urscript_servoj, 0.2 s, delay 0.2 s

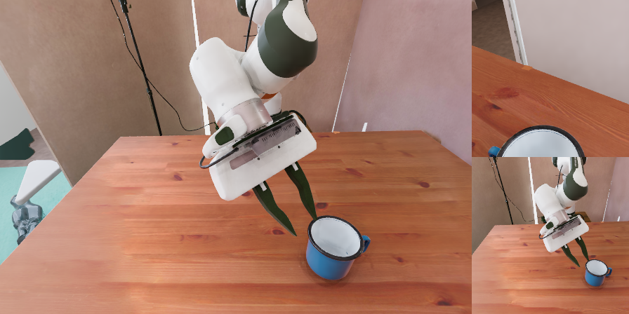R joints -11 22 -2 -99 58 140 -37, 763 -69 112, 55 44 -71, 53 -84 -11, 45. Camera 1008 -178 413, -83 0 -55, 3 100 -4
servoj([-0.1881, 0.3926, -0.0264, -1.7249, 1.0202, 2.4348, -0.6395])
rq_move(118)

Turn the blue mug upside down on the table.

servoj([-0.1924, 0.3815, -0.0279, -1.7368, 1.0217, 2.4294, -0.6435])
rq_move(115)
